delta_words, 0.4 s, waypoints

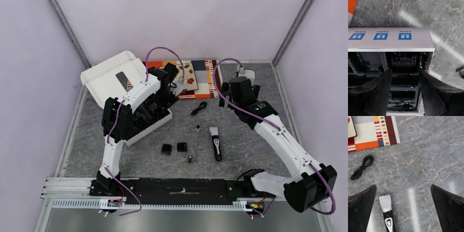R 235 714 484, 15 57 81, 99 -3 -16, 86. L -89 861 537, 10 99 10, 58 2 -82, 40. Camera 944, -3 87 49, 100 3 0

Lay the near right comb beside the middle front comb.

R right 0 L left 4 down 9 away 2 tipnear 1 ccw 1 tipleft 1
